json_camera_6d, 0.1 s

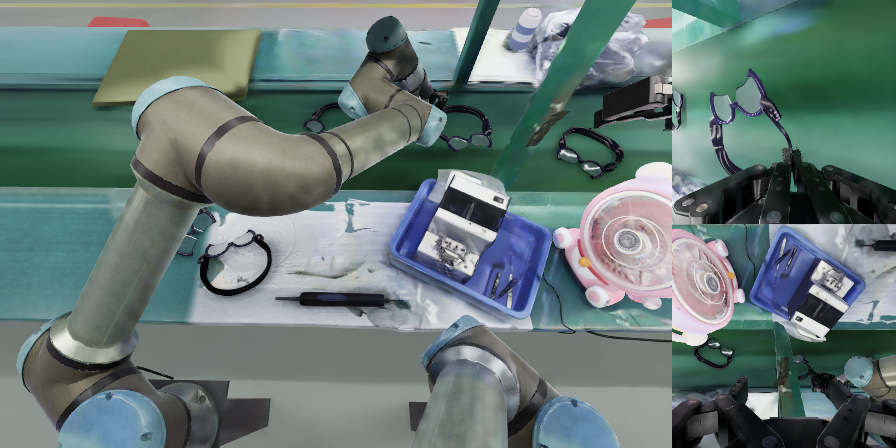R 379 -132 425, 2 -2 100, -100 -1 2, 87. L 262 -286 905, 54 30 79, -84 15 52, 5. Camera 741, -1 -46 -89
{"right": {"position": [0.379, -0.132, 0.425], "rotation": [-0.014, 1.000, 0.016, -1.000, -0.015, 0.019], "gripper": 0.087}, "left": {"position": [0.262, -0.286, 0.905], "rotation": [-0.032, 0.942, -0.335, -0.843, 0.155, 0.515], "gripper": 0.005}}

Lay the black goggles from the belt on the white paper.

{"right": {"position": [0.379, -0.132, 0.425], "rotation": [-0.014, 1.000, 0.016, -1.000, -0.015, 0.019], "gripper": 0.087}, "left": {"position": [0.242, -0.279, 0.881], "rotation": [-0.033, 0.942, -0.334, -0.842, 0.154, 0.517], "gripper": 0.000}}
